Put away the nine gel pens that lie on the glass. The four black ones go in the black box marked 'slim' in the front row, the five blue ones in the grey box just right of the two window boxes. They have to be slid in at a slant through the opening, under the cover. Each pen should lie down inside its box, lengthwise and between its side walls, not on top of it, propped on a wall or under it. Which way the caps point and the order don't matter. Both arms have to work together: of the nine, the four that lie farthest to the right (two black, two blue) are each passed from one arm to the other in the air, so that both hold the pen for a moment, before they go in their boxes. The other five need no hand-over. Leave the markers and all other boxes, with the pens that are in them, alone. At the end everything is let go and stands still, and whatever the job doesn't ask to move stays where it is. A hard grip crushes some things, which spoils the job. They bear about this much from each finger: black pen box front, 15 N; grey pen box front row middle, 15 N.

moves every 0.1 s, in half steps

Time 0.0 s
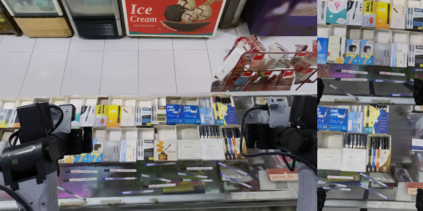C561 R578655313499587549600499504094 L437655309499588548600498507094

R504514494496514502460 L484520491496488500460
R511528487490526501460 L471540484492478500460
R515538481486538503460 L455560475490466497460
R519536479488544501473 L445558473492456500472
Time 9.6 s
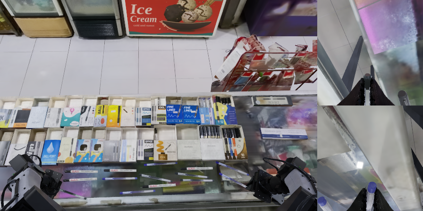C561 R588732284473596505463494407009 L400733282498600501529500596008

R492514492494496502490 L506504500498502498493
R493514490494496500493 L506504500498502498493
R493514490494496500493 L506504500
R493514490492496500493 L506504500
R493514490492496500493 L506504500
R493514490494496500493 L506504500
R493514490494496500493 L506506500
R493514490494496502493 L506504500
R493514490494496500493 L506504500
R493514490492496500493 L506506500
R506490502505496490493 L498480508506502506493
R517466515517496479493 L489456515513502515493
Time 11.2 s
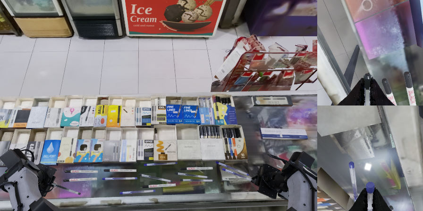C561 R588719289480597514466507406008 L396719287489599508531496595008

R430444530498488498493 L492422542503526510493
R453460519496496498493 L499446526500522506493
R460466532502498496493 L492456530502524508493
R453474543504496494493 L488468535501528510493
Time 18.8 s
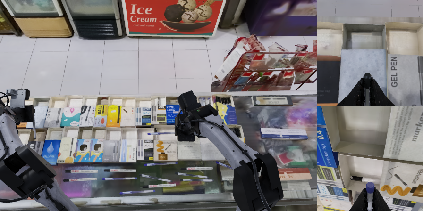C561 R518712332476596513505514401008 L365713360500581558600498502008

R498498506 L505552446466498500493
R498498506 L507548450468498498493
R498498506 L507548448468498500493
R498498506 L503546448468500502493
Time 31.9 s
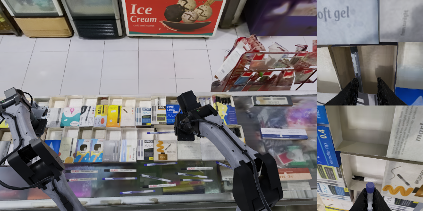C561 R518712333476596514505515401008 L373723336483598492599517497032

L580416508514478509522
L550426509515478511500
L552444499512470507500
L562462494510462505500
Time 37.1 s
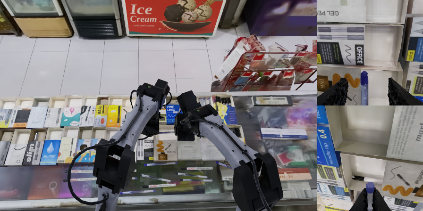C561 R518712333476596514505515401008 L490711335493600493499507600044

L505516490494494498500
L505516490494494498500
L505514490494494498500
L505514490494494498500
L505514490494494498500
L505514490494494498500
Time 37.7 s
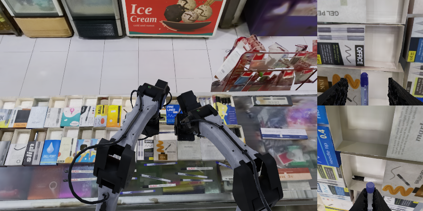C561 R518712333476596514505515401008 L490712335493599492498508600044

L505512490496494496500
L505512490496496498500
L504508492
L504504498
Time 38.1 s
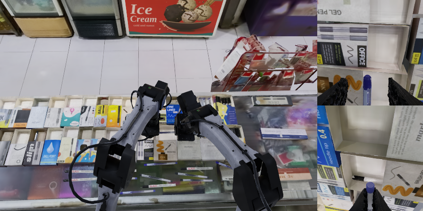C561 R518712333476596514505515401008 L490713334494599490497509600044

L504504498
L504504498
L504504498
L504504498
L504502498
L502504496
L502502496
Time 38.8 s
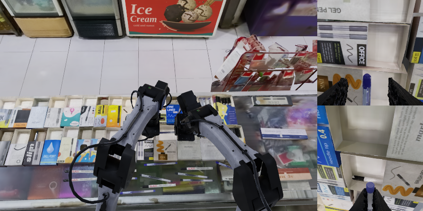C561 R518712333476596514505515401008 L491713334494599490496509599044

L500502496
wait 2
L504504498
L510508499
L512510499
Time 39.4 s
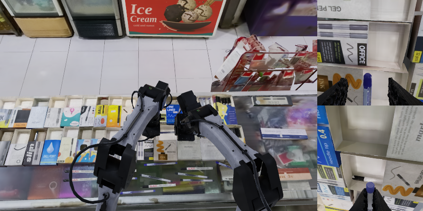C561 R518712333476596514505515401008 L491714334495599491497509600044

L510510499
L504508500
L500504500
hold
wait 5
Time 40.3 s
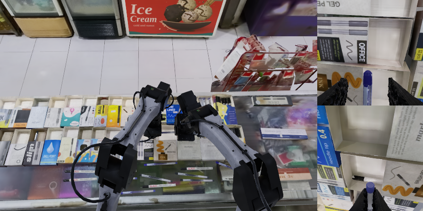C561 R518712333476596514505515401008 L492714334495599490497509600044

L498502500498498500460
L498502500500498500460
L498500500500500500479
L498500502500500500493
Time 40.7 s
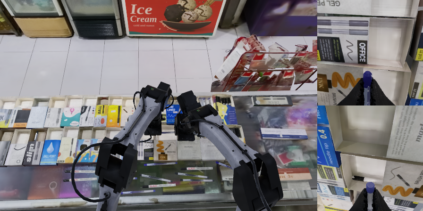C561 R518712333476596514505515401008 L492715334495599490497510599008

L496498502500500500493
L496498502500498500493
L498498502
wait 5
R498498500500500500523
R498498500500500500523
R520484501500500500517
R542472502 L500496502
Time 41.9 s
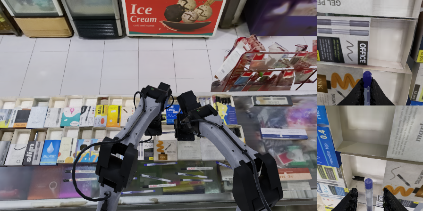C561 R518712333476596514504515401029 L492715334494599489495511599008

R566464494500500500500 L480492503502504500493
R589460485500502500500 L460490502502506500493
R588456475 L446490501502508502493
R582466459500500502500 L440484507504516504493
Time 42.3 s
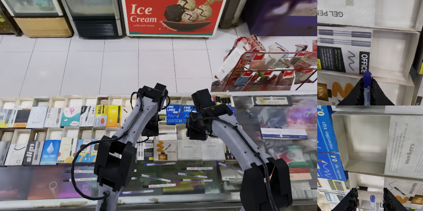C561 R531709333478597515499515401029 L488718333494599486494514599008

R577480450498500502500 L447470515508526506493
R577492444496502502500 L453460521511534511493
R579494444498502502500 L455458521513540515493
R579494446498502502500 L454454525515540517493
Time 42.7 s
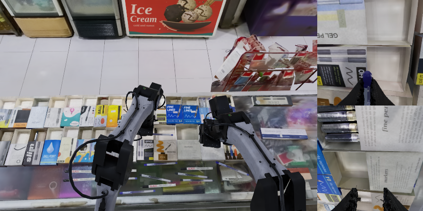C561 R543710326480597513494512401029 L484718334490599487505514599008

R575492448500502502500 L452450527515540519493
R575492450500502502500 L452448529515540519493
R573496448500500502500 L452446529517540519493
R573496448500500502500 L452448529517540519493
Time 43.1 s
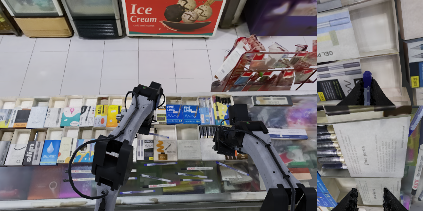C561 R556711319481597513487511401029 L480717337482598491520513597008

R573496446498500502500 L452446529517540519493
R573496444498500502500 L452444531519540519493
R571498444498500502500 L454444533521540519493
R569498442498500502500 L452446531523540519493
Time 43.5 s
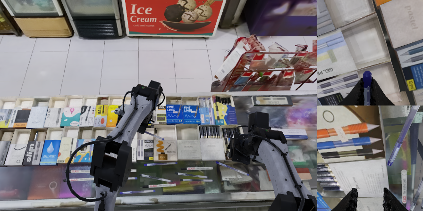C561 R569713313482598512481509402029 L476714339475597498535511593008

R567500442498500504500 L452448531521540519493
R565498444498500504500 L452450533521540519493
R565504444498498504500 L454448537525540517493
R561510443498498504500 L454448535525542519493
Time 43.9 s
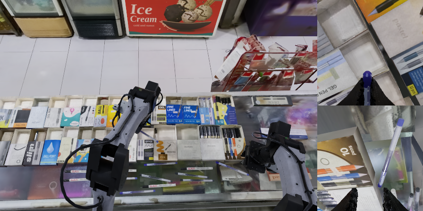C561 R582715306483598512474507404029 L472713341470595506549510586008

R557512447498496504500 L456446538525540517493
R536534458500494504500 L455444546529542518493
R520558469500492504500 L453444547531546520493
R505554480500492504500 L460446540527536518493
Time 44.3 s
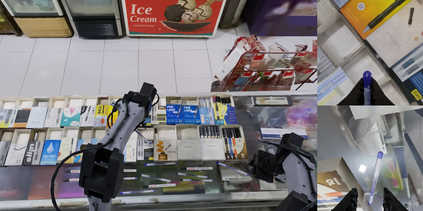C561 R588721299481598509473503404029 L467712343468593516564508577008

R506550496504492502500 L459442546531540518493
R509542511508494498500 L457440550533544518493
R507532510508494498500 L451440549537548520493
R506520506506496500500 L451432555539550518493
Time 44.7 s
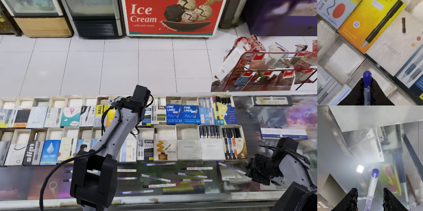C561 R589728298481598508474503404029 L463711345469591528577507564008

R506504508508496500500 L454430562543552518493
R504502504506496500500 L458428564545552517493
R500502500504496502500 L460428564545554515493
L466426566545554513493
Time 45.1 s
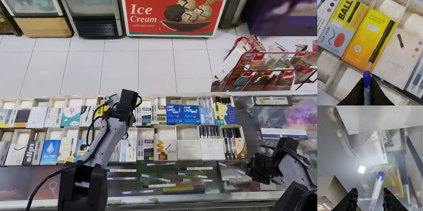C561 R590728299482598510474505404029 L456709349473586543589505546008

L470424566546556509493
L474422565548556507493
L476420565548558507493
L478418567550558505493
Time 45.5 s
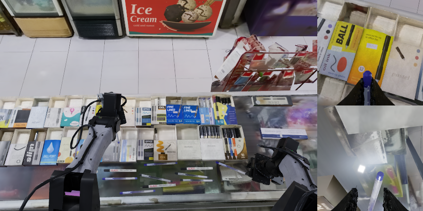C561 R589728299482598510475505403029 L449708354484581556597501526008

L483424581550556505493
L487432593548552505493
L494458580534540504493
L499488562520528505493
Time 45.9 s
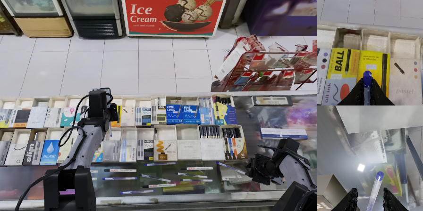C561 R589728299481598511476506403029 L446708361497576564600497508008

L501486546516520505493
L500478538514514505493
L494470536514510505493
L490476533512508507493
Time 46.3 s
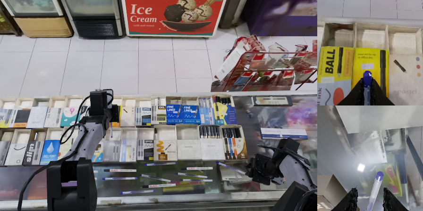C561 R589728299481598511476506403029 L447712362500579562600497503008

L488480527510506507493
L489484521508506504493
L487480519506506504493
L487480519506506504493
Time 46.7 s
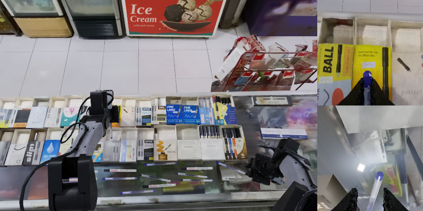C561 R589728299481598511476506403029 L447715362500581559600497503008

L489480519506506504493
L491484518506506504493
L491484518506506504493
L491478520508506504493
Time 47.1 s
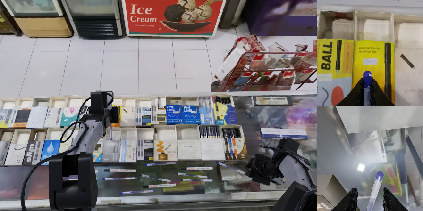C561 R589728299481598511476506403029 L446718361500583556600497503008

L491472522512506505493
L491466524514506505493
L491466526514506505493
L491466524514506505493
L491466524514506505493
L491466524514506505493
L493466526514506505493
L493466526514506505493
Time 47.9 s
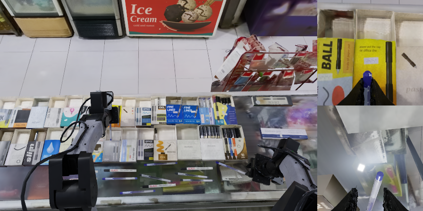C561 R589728299481598511476506403029 L446718361500583556600498503008

L493468524514504503493
L495470522512504503493
L495470522512504503493
L495470522512504503493
L495472522512504503493
L495472520512504503493
L495472520512504503493
L495472520512504503493
L495472520512504503493
L495472520512504503493
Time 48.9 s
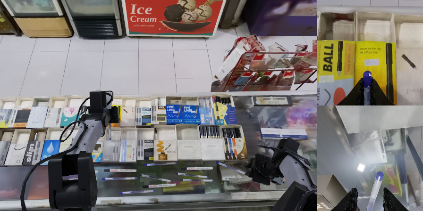C561 R589728299481598511476506403029 L446717362501583556600498502008

L495472520512502503493
L497474518510502503493
L499478516510502503493
L499480514510500501493
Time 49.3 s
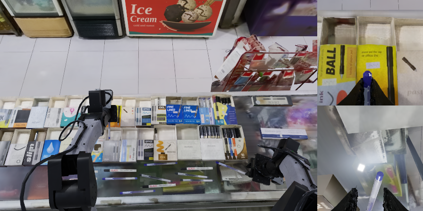C561 R589728299481598511476506403029 L445716363501582557600499501008

L499482512508500500493
L499482512508500500493
R494510494496498502500 L498494502502502502493
R487520489492496506500 L498506494496504504493
R485524487490496507500 L498524468482502505493
R487520489490498505500 L499542444468502504493
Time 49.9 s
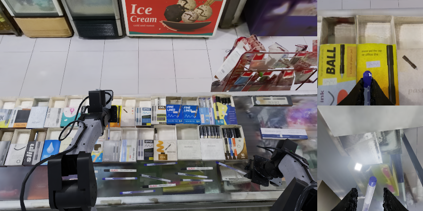C561 R588731297478597507475501403029 L445717361501583555600500499008

R490510495494498504500 L499542446470500502493
R492510496496498504500 L497544442468500502493
R492512494494498504500 L497544440468500504493
R490516493492496506500 L495542442470498504493
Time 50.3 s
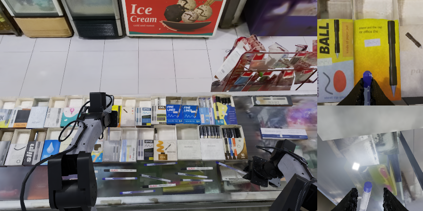C561 R588732296476597504475498403029 L446721355501589546600500498008

R488518491492496506500 L495536448472498504493
R490512495494496504500 L494528458478498505520
R490512495494498504500 L494524466482498503520
R490512493494498504471 L492502492492498504515
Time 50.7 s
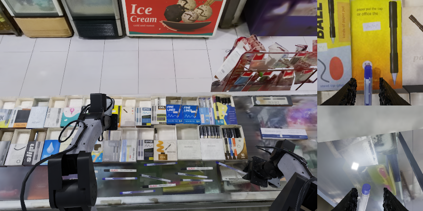C561 R588733296476597504475498403020 L446723352502592540600499498026

R490512493494498504471 L491482514500498506500
R490512493494496504490 L492476532496498504500
R492512494494496504493 L494482538488500501500
R500488506504496496493 L496508530478500499500
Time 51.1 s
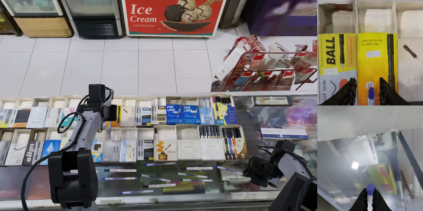C561 R587733296475597504475498403008 L445716362501590544600500498026

R507464516515498489493 L499532514470500498500
R505440516515496489493 L501544486470500498500
R505424514515496491493 L502542470472500498500
R500426508506496494493 L504534462478500499500
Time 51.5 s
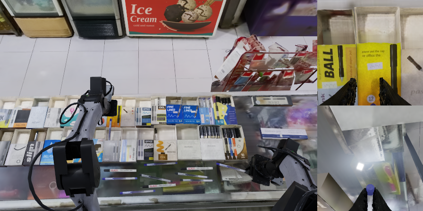C561 R589727298479597510475505403008 L445719365501593537600499498026

R498432504 L502526472484500499500
R494444500 L501522478486500499500
R494450496 L503522478486500499500
R494454496 L501522480488500499500
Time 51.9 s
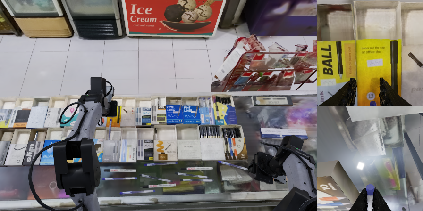C561 R589722299479597510475505403008 L445719364502594535600499498026

R496454498 L501522480488500499500
R498454500 L503522480488500499500
R498454502 L503522480488500499500
R496454502 L501522480488500499500
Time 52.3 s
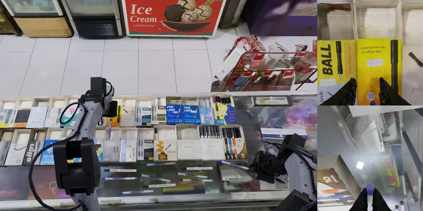C561 R589718299479597509475504403008 L445720364502594535600499498026

R496458502 L503522480488500499500
R498464500 L503522480488500499500
R498468500 L501522480488500499500
R498472500 L503520480488500499500
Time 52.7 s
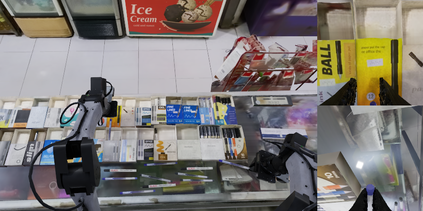C561 R588717298478597509475503403008 L445720364502594535600499498026

R498472502 L501520480488500499500
R500472502 L503520480488500499500
R500472504504498496493 L503520482490500499500
R500472504504498496493 L501518482490500499500
R500472504504496496493 L501518482490500499500
R500472504504496496493 L503518482490500499500
R498472504504498496493 L503518482490500499500
R500472504504498496493 L501518482490500499500
R500472504504498496493 L501518482490500499500
R498474504504496496493 L503518482490500499500
R498474504504496496493 L503518482490500499500
R498474504504496496493 L503518482490500499500
R498474504 L503518482490500499500
R498474504 L503518482490500499500
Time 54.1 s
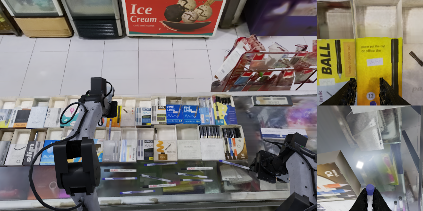C561 R588716298479597510475504403008 L445720363502594534600499498026

R500476504 L503518482490500499500
R500486502 L501514484492500500500
R498496498 L501510490
L500506492
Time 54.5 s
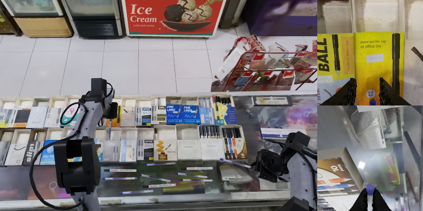C561 R589714299480597511475506403008 L445722362502595532600499498026

L502506492
L500506494
L500506494
L500506492
L500506492496500500480
L500506492496500500480
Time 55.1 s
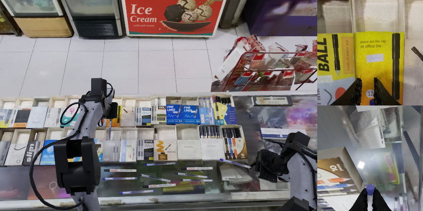C561 R588713299479597511476506403008 L445722362502595531600499498009

L500506494496500500492
L500506494
L500504496
L500502496
